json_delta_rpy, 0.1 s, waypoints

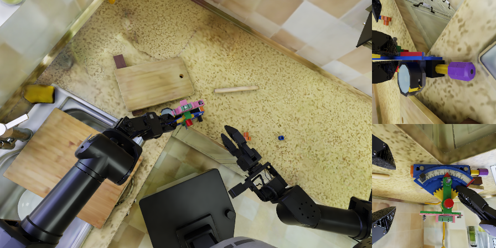R 382 -192 111, 93 20 -31, 31 1 95, 67. L 483 -29 83, 3 -70 -71, 100 3 1, 6. Camera 363 79 799, 13 -20 -97, -36 -92 14

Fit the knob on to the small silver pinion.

{"right": {"position": {"x": -9.7, "y": -8.5, "z": -1.8}, "rotation": {"roll": -8.8, "pitch": 2.7, "yaw": 2.3}, "grip": 0.73}, "left": {"rotation": {"roll": 0.2, "pitch": 0.7, "yaw": 0.2}, "grip": 0.00}}
